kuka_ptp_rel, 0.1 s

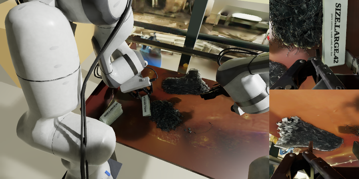R joints 101 -25 -92 -155 26 181 -76, 484 -111 127, 34 45 -83, -79 61 0, 73. L joints 5 14 -9 -146 -56 151 26, 426 174 22, 1 -42 -91, -35 85 -40, 48. Camera -119 12 731, 61 25 -75, 37 -93 -1

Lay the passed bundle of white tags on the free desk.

R: GRIP(72.2)
L: PTP_REL {A1 -0.08, A2 -0.08, A3 0.06, A4 -0.08, A5 -0.05, A6 -0.01, A7 0.03}
L: GRIP(48.1)
